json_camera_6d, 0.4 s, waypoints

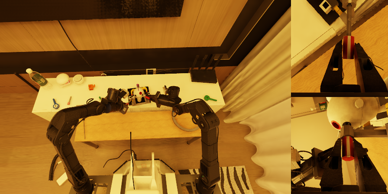R 18 3 923, -88 -19 44, 23 64 73, 15. L -124 51 898, 37 -2 93, 80 52 -31, 15. Camera 982, 0 -45 -89
{"right": {"position": [0.018, 0.003, 0.923], "rotation": [0.419, -0.744, 0.520, 0.225, 0.640, 0.734], "gripper": 0.015}, "left": {"position": [-0.124, 0.051, 0.898], "rotation": [0.475, -0.856, -0.203, 0.800, 0.517, -0.305], "gripper": 0.015}}

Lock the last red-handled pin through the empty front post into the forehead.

{"right": {"position": [0.018, 0.003, 0.923], "rotation": [0.419, -0.744, 0.521, 0.226, 0.641, 0.733], "gripper": 0.000}, "left": {"position": [-0.120, 0.047, 0.902], "rotation": [0.474, -0.857, -0.200, 0.801, 0.515, -0.305], "gripper": 0.000}}
